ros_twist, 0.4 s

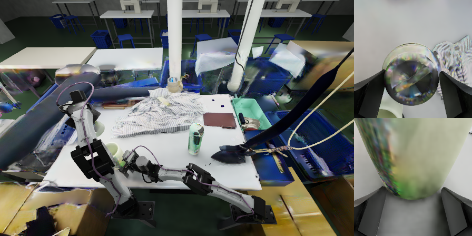R 237 412 18, 32 94 -10, 95 -32 0, 86. L 367 583 229, 30 59 -75, 94 -32 13, 82. Camera -125 64 853, 66 3 -75, 3 -100 -1

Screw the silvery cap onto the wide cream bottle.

right_twist: {linear: {x: 0.000, y: 0.000, z: -0.002}, angular: {x: 0.00, y: 0.00, z: 0.00}}
right_gripper: {position: 0.087}
left_twist: {linear: {x: -0.016, y: -0.203, z: 0.016}, angular: {x: 0.20, y: 0.27, z: 0.36}}
left_gripper: {position: 0.041}
